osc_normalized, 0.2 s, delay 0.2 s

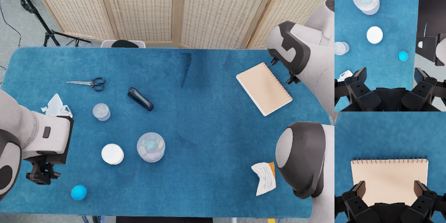R 686 -468 99, 0 0 -100, -88 -47 0, 85. L 322 240 298, -4 -2 -100, -100 2 4, 85. Camera 212 -27 884, 37 0 -93, 1 -100 1

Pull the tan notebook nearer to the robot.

[0.002, -0.001, 0.001, 0.000, 0.000, 0.000, -1.00, 0.000, 0.000, 0.000, 0.000, 0.000, 0.000, -1.00]
